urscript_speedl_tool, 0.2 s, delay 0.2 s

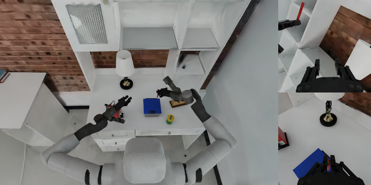R 148 937 661, -62 55 57, 67 0 74, 7. L -69 938 602, 68 3 73, -66 46 60, 34. Camera 1195, 1 82 57, 100 -1 0

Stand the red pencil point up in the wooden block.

speedl(in_tool([-0.083, 0.109, -0.050, -0.31, -0.01, 0.20]), a=5) # right
rq_move(255) # right
speedl(in_tool([-0.029, 0.040, -0.050, -0.25, -0.03, -0.37]), a=5) # left
rq_move(130) # left
